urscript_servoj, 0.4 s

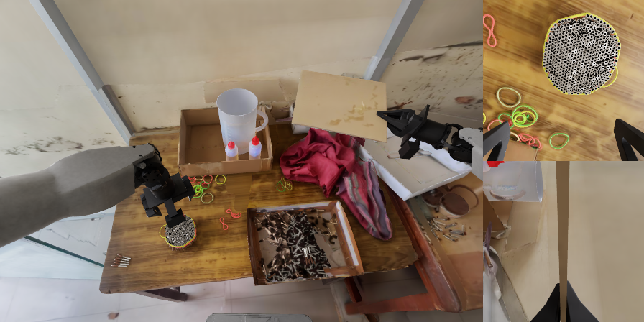R joints -49 -69 75 84 34 39 -33, 634 -313 301, 50 87 0, 0 0 100, 4. L joints 62 66 -91 -111 -23 -12 68, 440 268 135, -4 -5 -100, -48 88 -2, 89. Torso joints -217. Base. Head 0 57. Camera 161 60 783, 55 2 -83, 1 -100 -2
servoj([-0.8586, -1.2067, 1.3137, 1.4574, 0.6002, 0.6864, -0.5844]) # right
rq_move(244) # right
servoj([1.0746, 1.1585, -1.5960, -1.9457, -0.4081, -0.2146, 1.1815]) # left
rq_move(4) # left
set_torso([-0.217])
set_base([0.000, 0.000, 0.0000])
set_head([0.0000, 0.9930])

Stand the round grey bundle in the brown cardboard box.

rq_move(255) # right
servoj([1.0512, 1.1692, -1.5877, -1.9657, -0.5018, -0.3034, 1.1672]) # left
rq_move(0) # left
set_base([0.000, 0.000, 0.0002])
